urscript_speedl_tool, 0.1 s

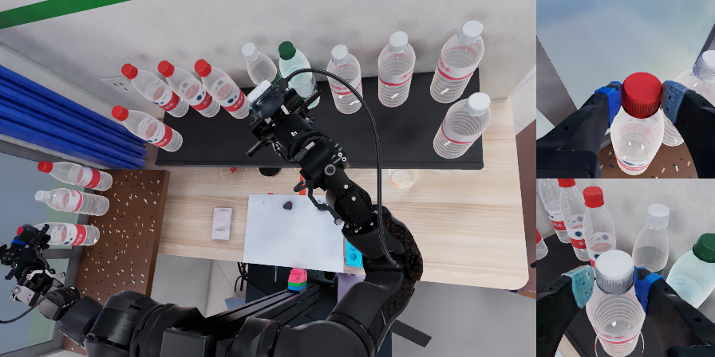R -185 492 277, -59 27 76, 79 0 62, 30. L -871 563 51, -73 28 62, 65 0 76, 31. Camera 897, -32 92 23, 95 33 0

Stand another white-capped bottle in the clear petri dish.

speedl(in_tool([-0.025, -0.008, -0.019, 0.00, 0.00, 0.00]), a=5) # right
rq_move(255) # right
speedl(in_tool([-0.047, -0.007, 0.008, 0.02, -0.02, 0.00]), a=5) # left
rq_move(255) # left
